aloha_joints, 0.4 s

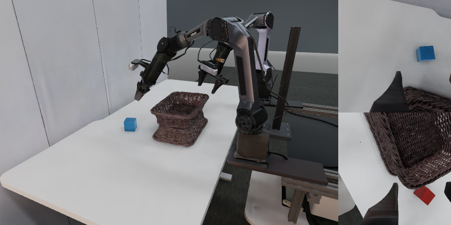R joints 59 92 -61 -23 50 1, 228 -45 184, 33 11 -94, 90 -35 28, 75. L joints -22 106 -79 29 45 -55, 449 208 204, 51 16 -84, 29 -96 -1, 75. Camera -13 976 505, 36 -84 -40, -92 -39 -1
[-0.388, 1.845, -1.387, 0.498, 0.780, -0.951, 0.76, 1.031, 1.599, -1.065, -0.394, 0.873, 0.017, 0.76]

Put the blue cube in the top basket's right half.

[-0.422, 2.044, -1.551, 0.467, 0.805, -0.978, 0.75, 0.861, 1.478, -0.943, -0.310, 0.808, -0.003, 0.76]
